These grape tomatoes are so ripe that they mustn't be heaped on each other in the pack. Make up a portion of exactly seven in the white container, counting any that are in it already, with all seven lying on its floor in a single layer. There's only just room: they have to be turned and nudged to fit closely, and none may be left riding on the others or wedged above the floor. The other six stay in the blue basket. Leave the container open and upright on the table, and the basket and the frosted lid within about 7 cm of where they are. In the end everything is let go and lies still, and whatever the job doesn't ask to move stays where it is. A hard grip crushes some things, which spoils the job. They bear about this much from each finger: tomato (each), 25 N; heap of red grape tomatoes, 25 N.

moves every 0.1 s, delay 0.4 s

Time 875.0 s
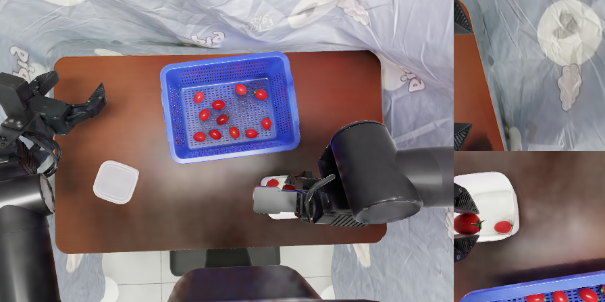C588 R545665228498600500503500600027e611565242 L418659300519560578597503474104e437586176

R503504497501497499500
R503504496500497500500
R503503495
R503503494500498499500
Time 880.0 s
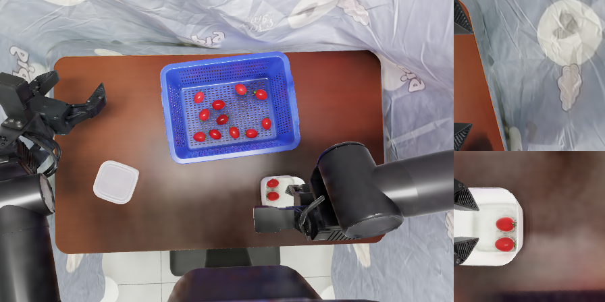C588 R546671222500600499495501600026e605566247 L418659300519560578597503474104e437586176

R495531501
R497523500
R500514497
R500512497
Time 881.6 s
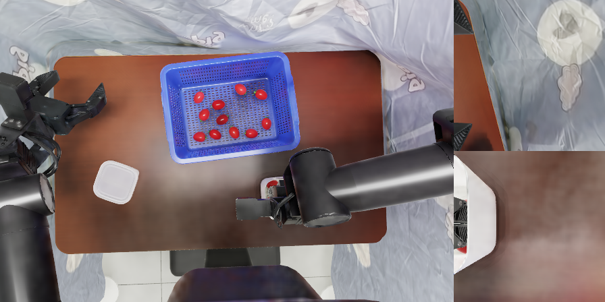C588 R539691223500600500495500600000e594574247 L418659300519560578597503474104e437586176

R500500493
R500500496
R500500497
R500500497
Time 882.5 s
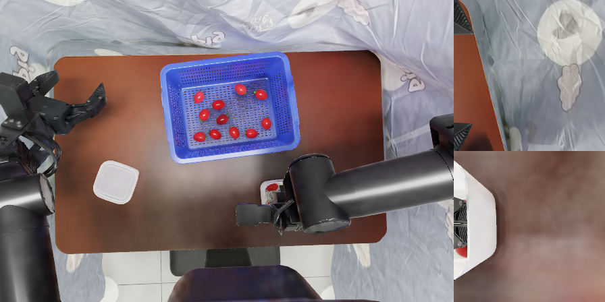C588 R539692220500600500495500600000e594575245 L418659300519560578597503474104e437586176

R500500499494499499500
R500500498487497499500
R500501504486496499500
R501501505488497499500
R501501505494498499500
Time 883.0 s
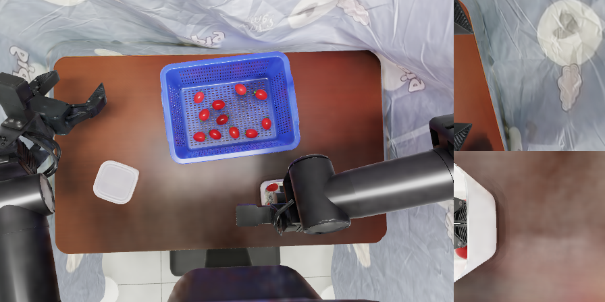C588 R539691217500600494494506600000e594574247 L418659300519560578597503474104e437586176

R502501504
R501501498
R502501495
R501500493
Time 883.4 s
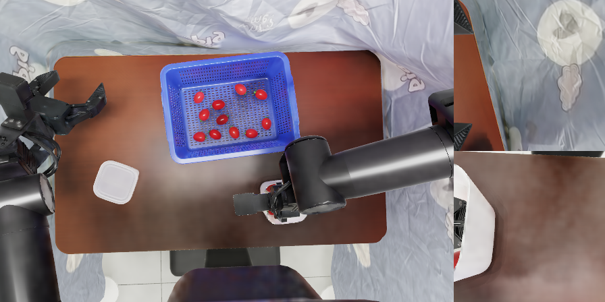C588 R539691216502597477490523597000e591572252 L418659300519560578597503474104e437586176

R501500496
hold
hold
R501500501
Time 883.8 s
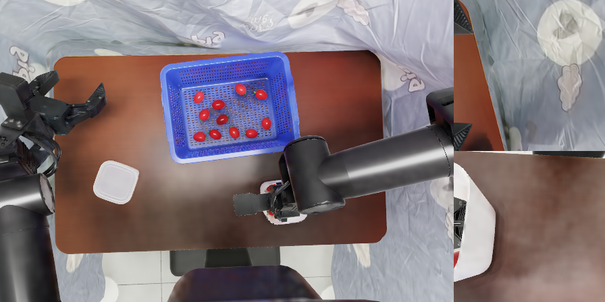C588 R539692215502597478490523597000e590572253 L418659300519560578597503474104e437586176

R501500501
hold
hold
hold
hold
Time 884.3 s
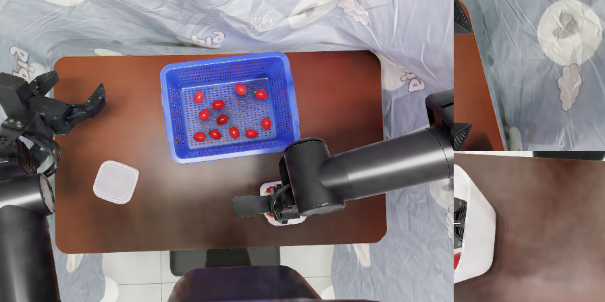C588 R540692214502597477490523597000e591572252 L418659300519560578597503474104e437586176

R500487502506500501500
R501475503513499501500
R500460502514499502500
R499451503514499503500
R491463515508506503540
R483478521501513503540
R485489527501512502536
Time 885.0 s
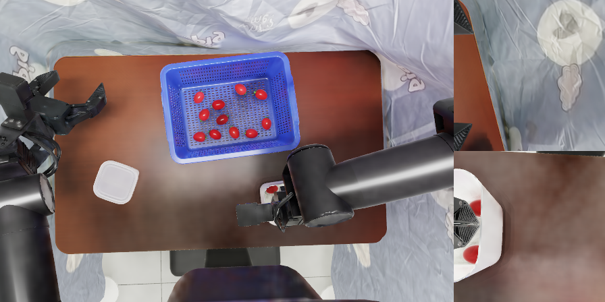C588 R541683216502600493489507599000e595572249 L418659300519560578597503474104e437586176

R487489526500512502517
R486487527500515501506
R487489527501513501500e499495509
R486490526500512502500e497494511
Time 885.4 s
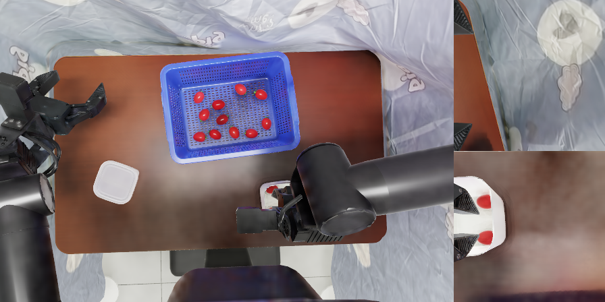C588 R536671223498600499500501600037e600570246 L418659300519560578597503474104e437586176

R485488531501514501500
R486489529501512501500
R484490527500512501500
R483489529500514501500
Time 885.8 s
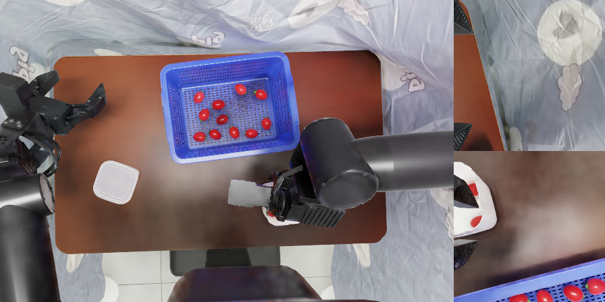C588 R532666231496600498518503598042e601569248 L418659300519560578597503474104e437586176

R485491529501512501500
R485492528501512501500
R482493530500514500500
R485494528500512500500
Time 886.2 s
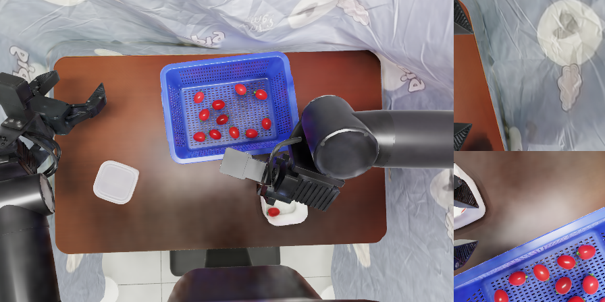C588 R526662242495600498537503593042e599568250 L418659300519560578597503474104e437586176

R485501529500512500500
R483506531500515499500
R485505526501512499500
R487514521500512500500
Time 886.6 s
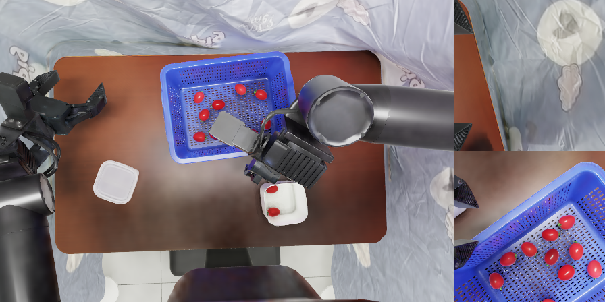C588 R520659252495600499552504585042e596569253 L418659300519560578597503474104e437586176

R488524520500514499500
R491521515500512499500
R493522509499510499500
R494524508499511499500
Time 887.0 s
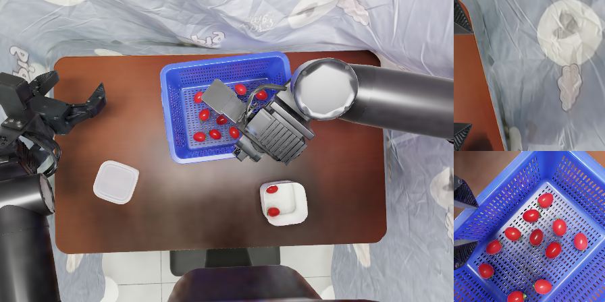C588 R514662261495600499567504574042e591570254 L418659300519560578597503474104e437586176

R495523506500510499500
R496517504500508499500
R497514502499507499500
R497512502500507499500
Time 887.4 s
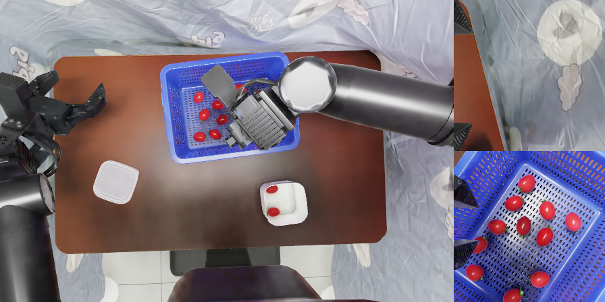C588 R512671267497600500579503562042e586573253 L418659300519560578597503474104e437586176

R497511501500506499500
R498509500500505499500
R498508502500504500500
R498507502500504500500
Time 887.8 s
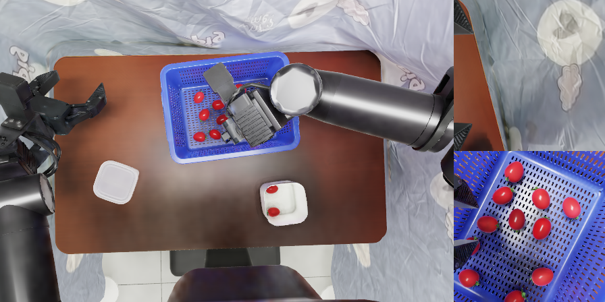C588 R511677268498600500585502553042e583576252 L418659300519560578597503474104e437586176

R498507502500504500500
R498507501500504499500
R498504500
R498501500
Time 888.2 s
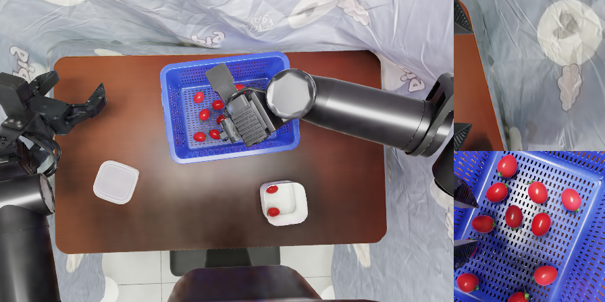C588 R511681269499600500588501548042e581577250 L418659300519560578597503474104e437586176

hold
hold
hold
hold
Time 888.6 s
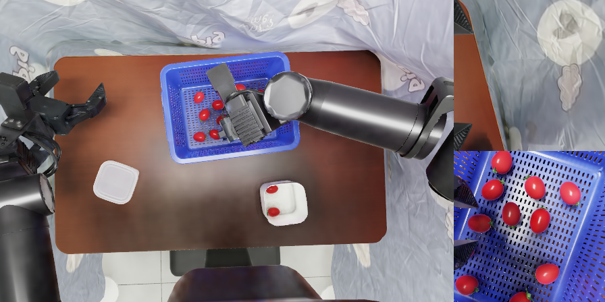C588 R510682269500600500590500545042e580578250 L418659300519560578597503474104e437586176

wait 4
R499508500500498501500
R499517500
R502520499
R502520499
R502515498
R502511497
R501505498500499499492
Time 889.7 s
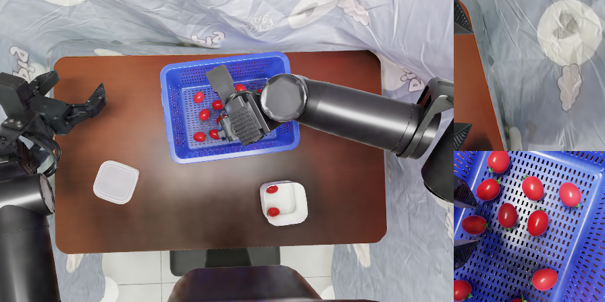C588 R510687269499600500589501546042e578579250 L418659300519560578597503474104e437586176

R501502498500499499492
R500501498500499500484
R501501499500499500486
R501501499500500499489
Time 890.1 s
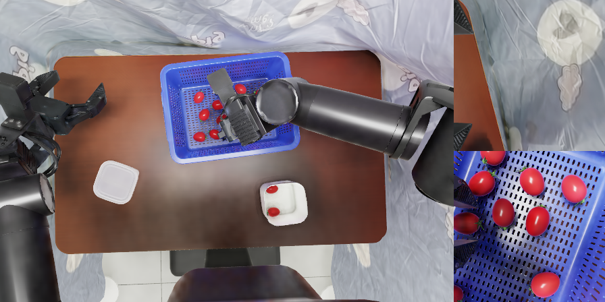C588 R510692269499600500589501546041e575579250 L418659300519560578597503474104e437586176

R502500499500500499495
hold
hold
hold
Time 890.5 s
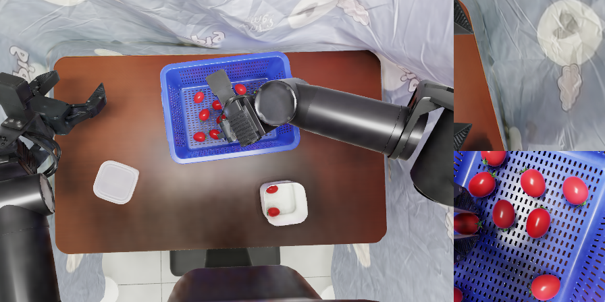C588 R510692269499600500589501546027e575579250 L418659300519560578597503474104e437586176

R501486499500500500506
R501471498
R501460499500492502500
R502457498500485503500
R507456498501482503500
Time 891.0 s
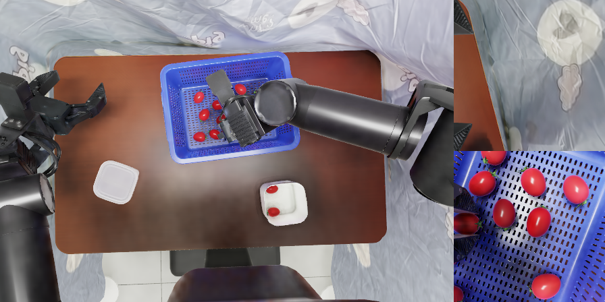C588 R510690268500600500588500547027e577579250 L418659300519560578597503474104e437586176

R509457494502482503500
R515463486502482502500e525489499
R519469480502481502500e526490495
R521480476501483502500
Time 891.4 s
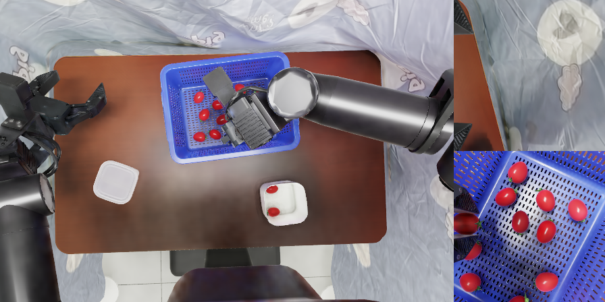C588 R512674265497600498579503561027e585575252 L418659300519560578597503474104e437586176

R522487474501484501500
R517493480501489501500
R517497479501489501500
R521500475501486500500
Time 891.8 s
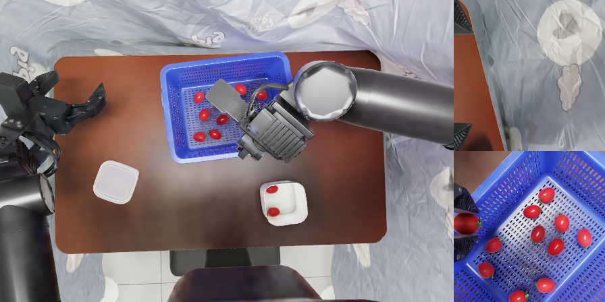C588 R519662258495600499561504580027e594570252 L418659300519560578597503474104e437586176

R518501476500488500500
R517503477500488500500
R520505475500486499500
R517504475500489499500
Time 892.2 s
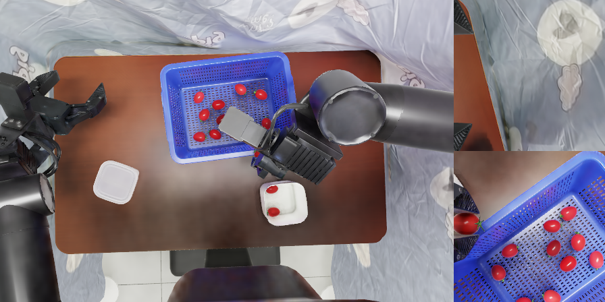C588 R527661249494600500545502590027e601568249 L418659300519560578597503474104e437586176

R517505476500489499500
R520507474500486499500e509492500
R518505477500488499500e507491503
R517505481500489499500
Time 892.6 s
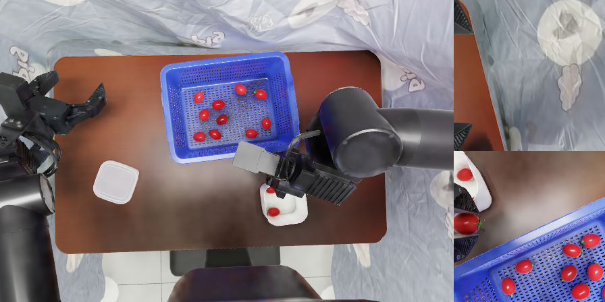C588 R534662240495600500529502596027e606566247 L418659300519560578597503474104e437586176

R516505482501489499500
R515505481500490498500
R511504485500493499500
R508503490500493499500
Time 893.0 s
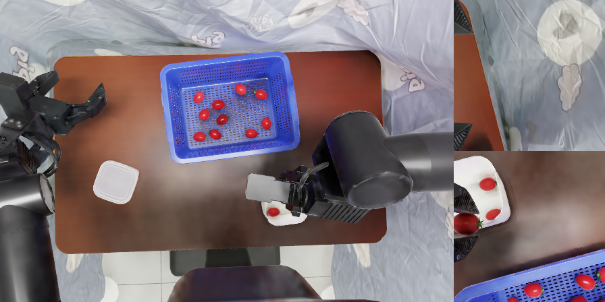C588 R541665231496600500512501599027e609564246 L418659300519560578597503474104e437586176

R507502490500493499500e498496508
R505502494500494500500e497496510
R503501496500495500500
R503501497501496500500
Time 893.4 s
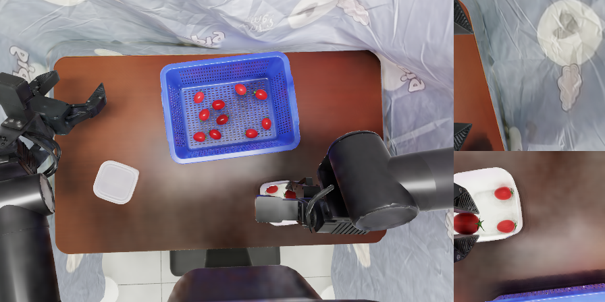C588 R547667224499600499500501600027e610563246 L418659300519560578597503474104e437586176

R502501496501496500500
R503501495500496500500
R502501496500496500500e495498509
Re495498508
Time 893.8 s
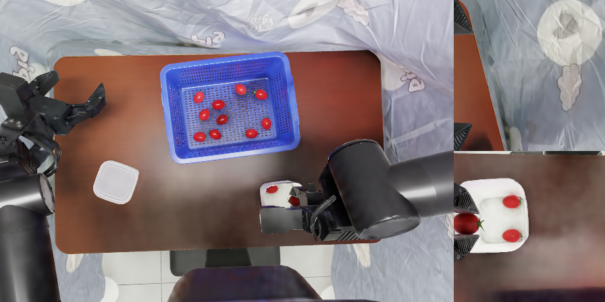C588 R549668222499600499493501600027e609562248 L418659300519560578597503474104e437586176

R499500502
R499500503
R499500502
R499500502
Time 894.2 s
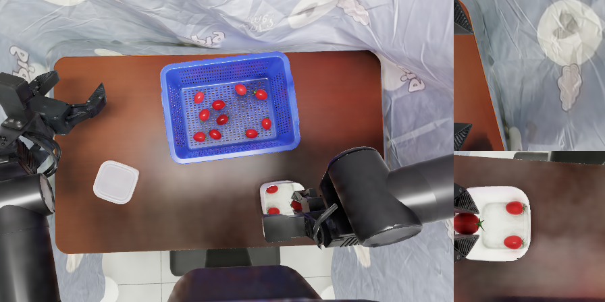C588 R550668219500600499488501599027e609561249 L418659300519560578597503474104e437586176

R499500502
R499500502
hold
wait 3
R500516500
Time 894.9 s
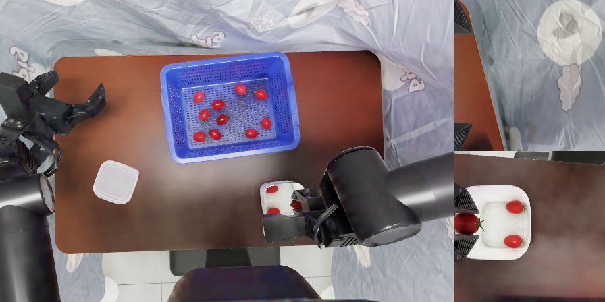C588 R550668220500600499488501599027e608561250 L418659300519560578597503474104e437586176

R500530500
R502530497
R502527496
R501526497
R502523497
R502518496
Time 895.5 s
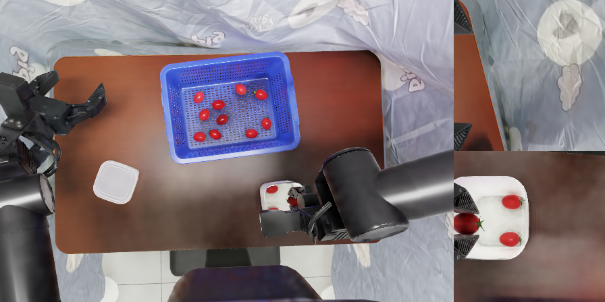C588 R550677221499600500488500599027e606563250 L418659300519560578597503474104e437586176

R501514497
R501509497
R501507498
R501507497
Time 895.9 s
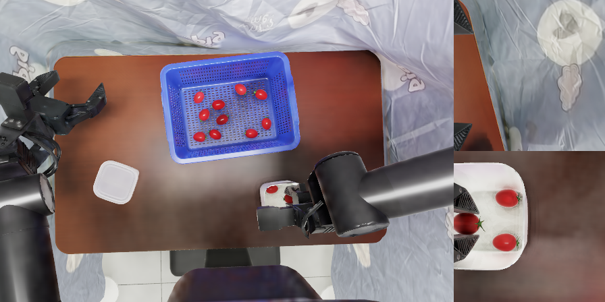C588 R550686221499600500488500599027e602566249 L418659300519560578597503474104e437586176

R500508497
R500508497
R500507498
R501505498
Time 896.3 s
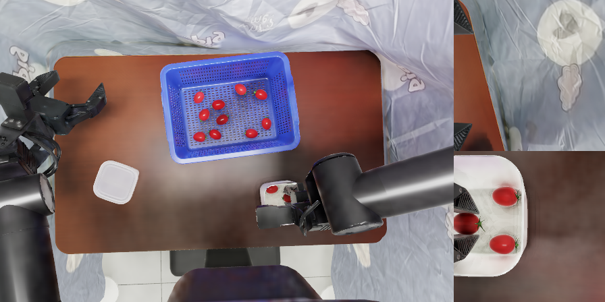C588 R550689221499600500488500599027e601568249 L418659300519560578597503474104e437586176

R501503498500500500514
R500502498500500500508
R500501498500500500505
R500501498
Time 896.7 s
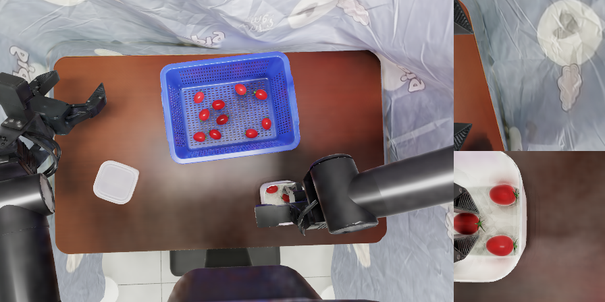C588 R550692221500600500488500599027e600569249 L418659300519560578597503474104e437586176

hold
hold
hold
hold
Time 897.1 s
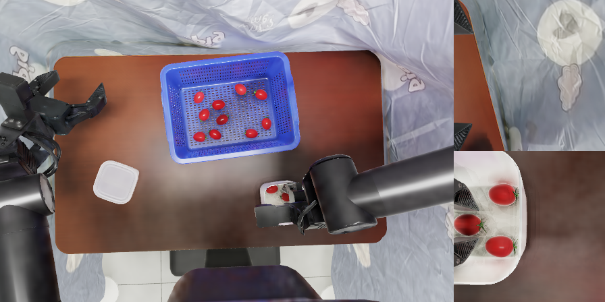C588 R550692221499600500488500599035e600569249 L418659300519560578597503474104e437586176

hold
R500487500
R500474500
R499480501500500500466
R499494502500500500466
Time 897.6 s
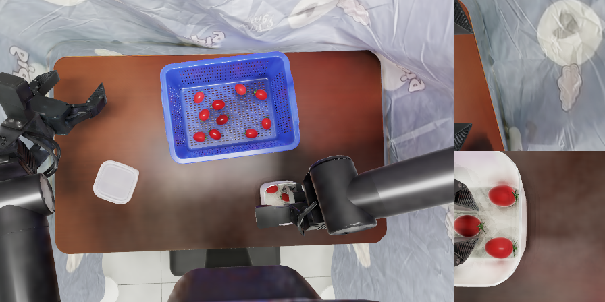C588 R550692220499600500488500599035e600569248 L418659300519560578597503474104e437586176

R501500495500500500475
R502501490500500500494
R502502488
R502503491
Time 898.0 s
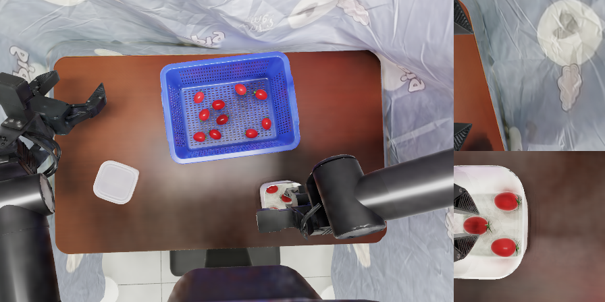C588 R550686220500600500488500599007e602568249 L418659300519560578597503474104e437586176

R501507496
R501510498
R500511500503500500500
R500511502506500500500
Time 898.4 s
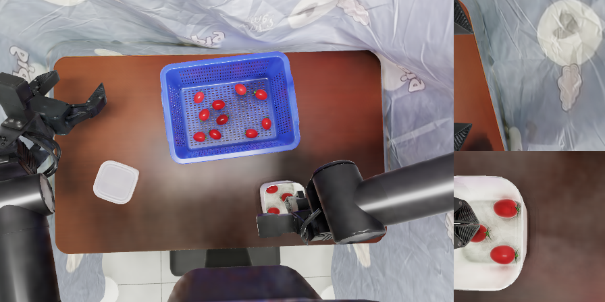C588 R550687216500600500488500599000e602569247 L418659300519560578597503474104e437586176

R499507505511500501500
R498503509514500502500
R500501504510501501500
R502501503504501500500
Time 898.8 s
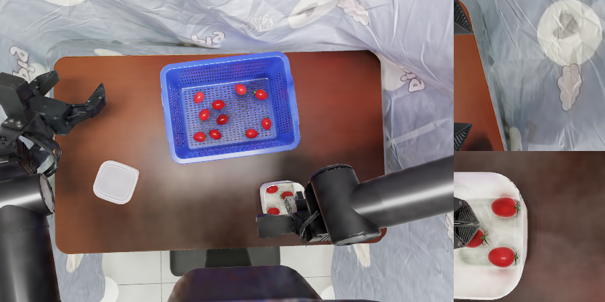C588 R551691217500600504488496599000e601571245 L418659300519560578597503474104e437586176

R501500506
R501500509502500500500
R500500511e503500496
R501500510502501500500e503500496
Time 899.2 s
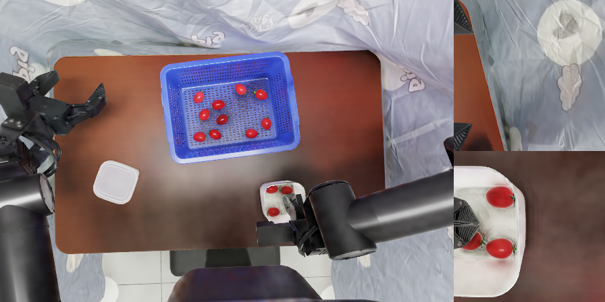C588 R550692220498598519488481598000e601573241 L418659300519560578597503474104e437586176

R501499505
hold
hold
hold
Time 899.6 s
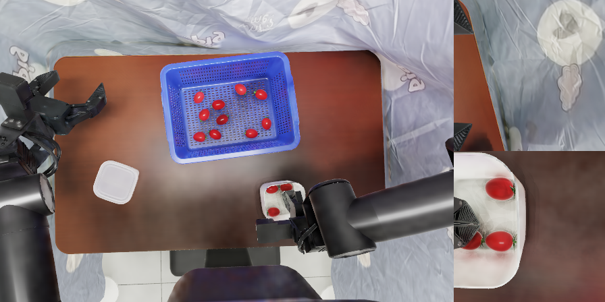C588 R550692223497598521488479597000e601573241 L418659300519560578597503474104e437586176

hold
R500487500494500499500
R500474498488500498500
R496459502487500499500
R496451499486500499500
R492453518493503502540
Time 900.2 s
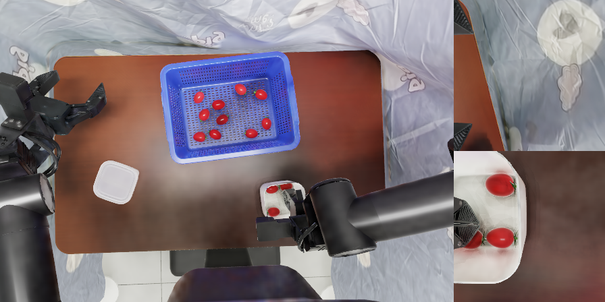C588 R550690221499599517489483598000e603571242 L418659300519560578597503474104e437586176

R488459540500507504540
R490471545501507503536
R490480542501506502517
R492484539501506501506
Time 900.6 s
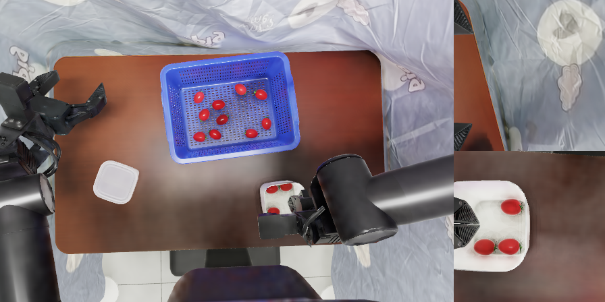C588 R549673221500600498490502599006e606564248 L418659300519560578597503474104e437586176

R491490539501506501500
R492495541502505501500
R491497541501505501500
R490501540501506501500
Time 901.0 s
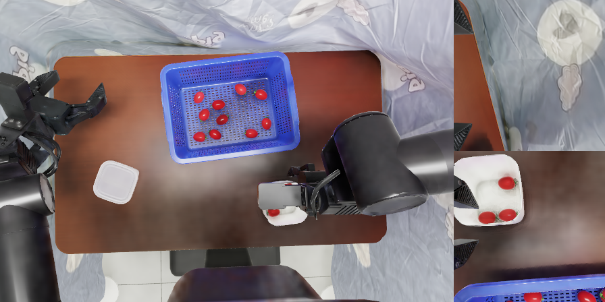C588 R545663236497600498499502600042e609556253 L418659300519560578597503474104e437586176

R490505541501506501500
R490506538500505501500
R494503525501503500500
R494506525501503500500
